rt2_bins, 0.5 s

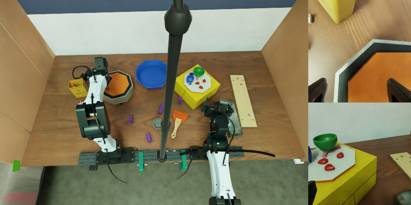R 236 -297 179, 97 -22 -13, -23 -97 -8, 99. L 378 336 164, 37 34 -86, 86 -49 17, 64. Camera -189 46 992, 47 -1 -88, -4 -100 0

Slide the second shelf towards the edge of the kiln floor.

0 128 128 128 128 128 128 0 155 148 109 104 171 172 97
